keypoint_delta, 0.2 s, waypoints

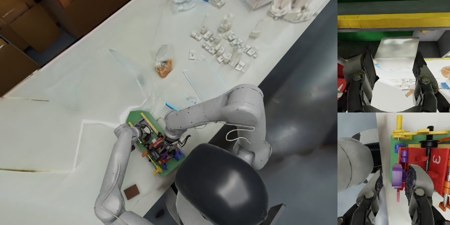R -16 974 69, -21 82 -54, -62 31 72, 35. L -135 1102 221, 31 91 26, -63 0 78, 53. Camera 1186, 0 95 30, 100 0 0

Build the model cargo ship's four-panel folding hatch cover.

R500500500503499497498502504 L501509501525499468474499531
